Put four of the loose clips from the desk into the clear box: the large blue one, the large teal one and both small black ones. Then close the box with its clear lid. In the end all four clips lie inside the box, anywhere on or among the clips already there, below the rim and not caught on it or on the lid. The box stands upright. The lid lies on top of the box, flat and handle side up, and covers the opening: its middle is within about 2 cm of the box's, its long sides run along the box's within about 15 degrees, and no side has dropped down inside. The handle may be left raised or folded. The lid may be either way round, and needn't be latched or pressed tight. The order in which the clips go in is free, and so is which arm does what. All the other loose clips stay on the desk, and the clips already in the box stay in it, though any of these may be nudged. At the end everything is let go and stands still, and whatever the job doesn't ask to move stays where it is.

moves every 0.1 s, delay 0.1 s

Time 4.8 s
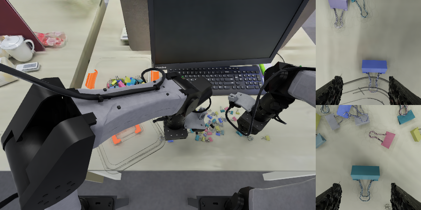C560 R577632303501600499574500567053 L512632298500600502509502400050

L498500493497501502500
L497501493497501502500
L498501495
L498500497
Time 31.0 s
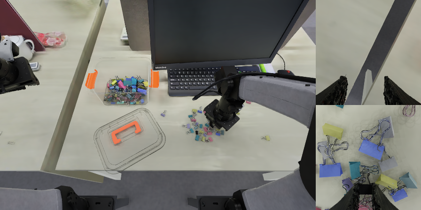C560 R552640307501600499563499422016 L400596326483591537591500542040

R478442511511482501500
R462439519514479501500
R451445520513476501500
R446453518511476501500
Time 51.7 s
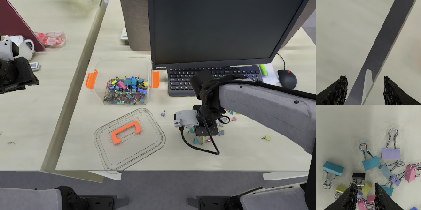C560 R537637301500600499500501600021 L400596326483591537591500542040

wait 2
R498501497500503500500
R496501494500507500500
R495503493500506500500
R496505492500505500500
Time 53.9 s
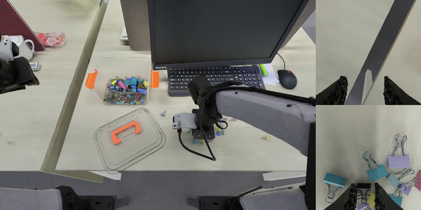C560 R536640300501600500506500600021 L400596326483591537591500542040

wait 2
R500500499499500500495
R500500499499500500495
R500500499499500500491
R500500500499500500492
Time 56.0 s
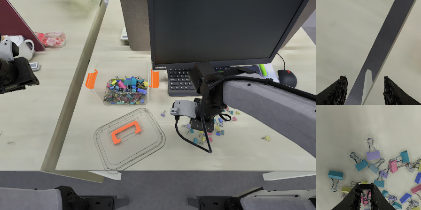C560 R533629304496600504522497598013 L400596326483591537591500542040

R464455516500526515500
R461458517500526515500
R460460519499526515500
R461467520499525514500
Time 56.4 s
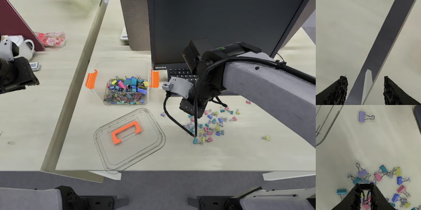C560 R523616312486598512545496589013 L400596326483591537591500542040

R462472520499524513500
R469479516499520511500
R468482518500520511500
R466482523501520512500
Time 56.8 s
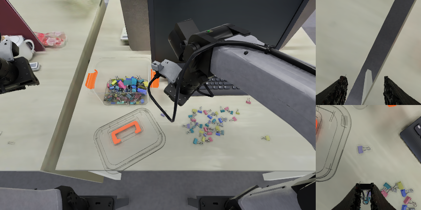C560 R511608319479596517565501576013 L400596326483591537591500542040

R468483523502517511500
R465485527503518512500
R462487531505519513500
R464487531506517512500
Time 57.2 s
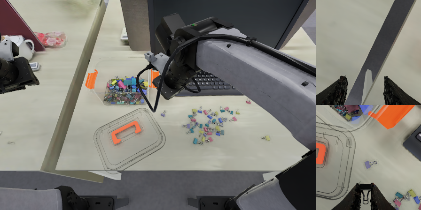C560 R503606323476595519577507563013 L400596326483591537591500542040

R462487535508518512500
R461485538509520512500
R465485538509518511500
R463486539510519512500
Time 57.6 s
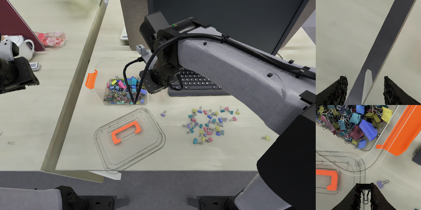C560 R493607329473593524586512550013 L400596326483591537591500542040

R463486541510520512500
R466486538510518511500
R466491539509518510500
R468497538508518510500
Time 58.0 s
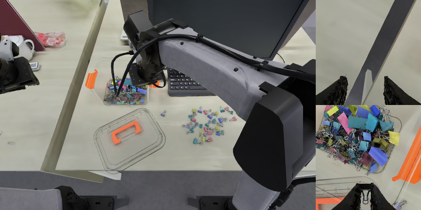C560 R483608335471591530592517536013 L400596326483591537591500542040

R471507538506513506500
R474515535503509503500
R480519530502505500500
R486517524501503499500
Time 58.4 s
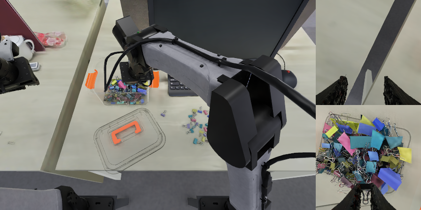C560 R476615343473591533595519525013 L400596326483591537591500542040

R491514516501502498500
R493510513501502499500
R496503510
R496502510502501499500
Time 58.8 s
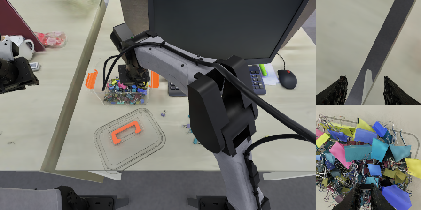C560 R473623346476592530596517523013 L400596326483591537591500542040

R496501510502501499500
R496503510502501499500
R497504509501501499500
R497504508
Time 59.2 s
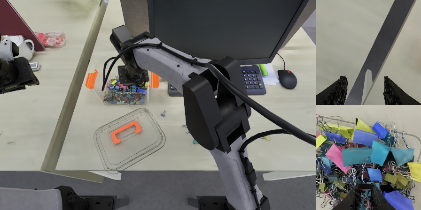C560 R473625347477593529596517523013 L400596326483591537591500542040

R496503509501500499500
R496503508
R496500508
R498498507
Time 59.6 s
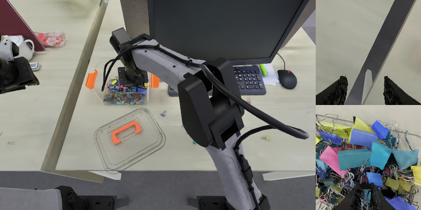C560 R472628348478594528596516522013 L400596326483591537591500542040

R498496507
R498495507
R498495507
R498495507
R498496506
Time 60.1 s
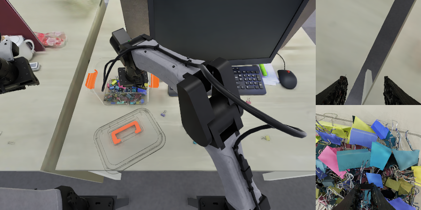C560 R472628348478594528596516522013 L400596326483591537591500542040

R499498505
R500500503
R500500502
hold
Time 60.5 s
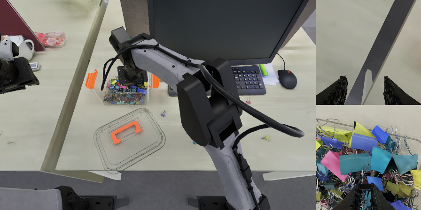C560 R472628349478593529596515522013 L400596326483591537591500542040

hold
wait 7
R499499501500500500518 L500500500500500500495
R499499501500500500518 L500500500500500500495
R499499501500500500510 L500500500500500500491
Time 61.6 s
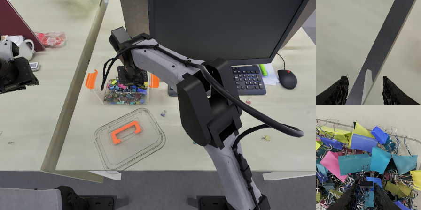C560 R471627350478593529596515522024 L400596326483591537591500542037

R501502499 L500500500500500500491
R501503498 L500500500500500500491
R501503498 L500500500500500500493
R501503498
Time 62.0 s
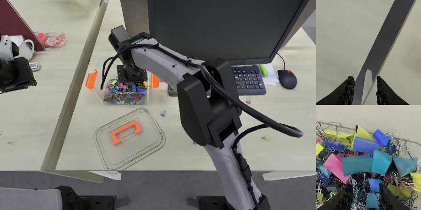C560 R471627350478593530596516523030 L400596326483591537591500542024

R501502498
R501502499
R501501499
R501501499
R503490496501500501500 L510502496499506500500
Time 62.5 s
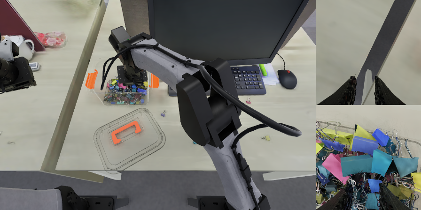C560 R471627350478593530596516522030 L400596326483591537591500542022

R504479494503500503500 L521505493498511500500
R507465491506500504500 L533508488497517501500
R507446491510500507500 L541508484497521501500
R502438498513500509500 L533502487499518501500
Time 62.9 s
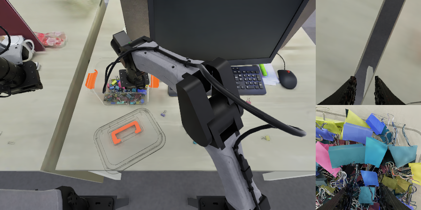C560 R473630347481594527597514522030 L404599325485593535594502535022

R503432499514500511500 L533501487499519501500
R507437498514500511500 L536505485498521501500
R507454497511500508500 L531505486497517500500
R515457496509501506500 L534505485497518500500
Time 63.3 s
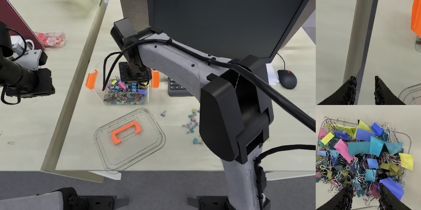C560 R475617345475591534596517523030 L414600322490593535599504517022

R522457495509502505500 L536506483497520500500
R520464495507502504500 L530506482497516499500
R529465496507503503500 L530505482497516499500
R536469495506503502500 L529505482497516500500
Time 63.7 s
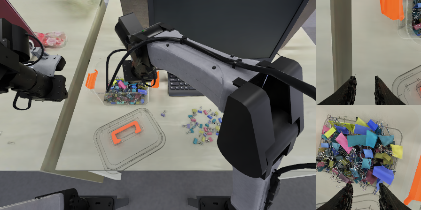C560 R480610341474589537595518524030 L424602319496594534600506497022

R540475492505503500500 L532507481496517500500
R543475492505504500500 L533508480495517499500
R544475490505503499500 L531508480495517499500
R545478487504503498500 L531508479495517499500
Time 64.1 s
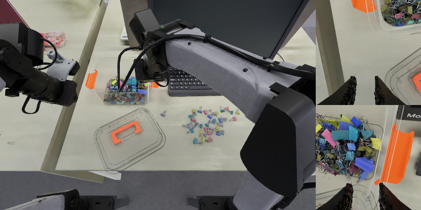C560 R491607338477590538596516521030 L433604316500595532598507481022

R548479486504503498500 L532508478495517499500
R549481484503503497500 L532508478495517500500
R550482483502503497500 L531508478495517500500
R549483483502503496500 L530509478494517500500
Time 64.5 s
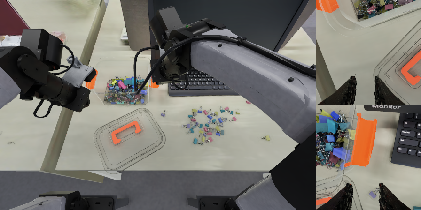C560 R504604335481590540598513518030 L443606313504595530593507464022

R549484481502503496500 L529509478494517500500
R549486480501503496500 L529509477494517500500
R550486479501503496500 L529511477494517500500
R550487479501503496500 L528512477493517500500
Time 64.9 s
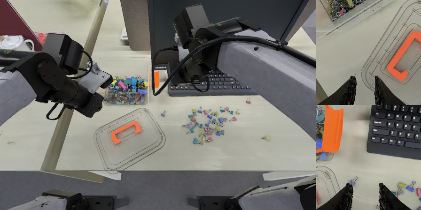C560 R516602332486591540598509515030 L451607311508596527586507450022

R548488478501503496500 L527513478493516500500
R548489477501502496500 L525519481493517500500
R547489477501502496500 L523526483492517500500
R544490478501502496500 L520530485492517501500
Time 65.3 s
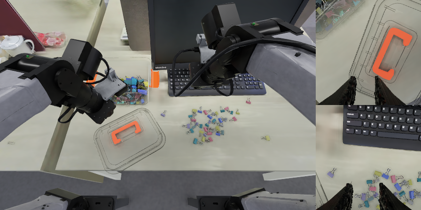C560 R531600328491591540599505511030 L460609307511597523576507436022

R536491480501501497500 L517532492493517500500
R528492482500500497500 L514531497495517500500
R522494483 L510529500496515499500
R517494485 L509524499497513499500
